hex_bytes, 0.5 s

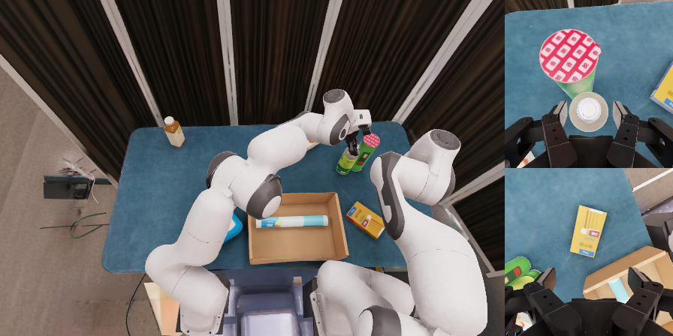R 454 903 382, 0 100 0, -45 0 -89, 85. L 412 1005 632, 47 88 -4, -7 -1 -100, 56. Camera 1205, -1 88 47, 100 1 0

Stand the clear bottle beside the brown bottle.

8008008008008008000007FB8038097F480E803FEF
